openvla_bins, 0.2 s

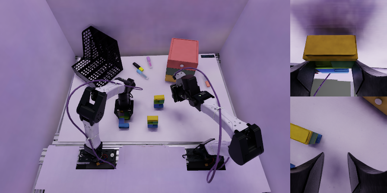R 182 -13 942, -31 -24 92, 90 -38 20, 43. L -130 129 1005, -3 70 72, 100 1 3, 62. Camera 952, -2 -52 -86

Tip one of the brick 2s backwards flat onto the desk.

128 128 128 128 128 128 133 128 128 127 128 128 128 157
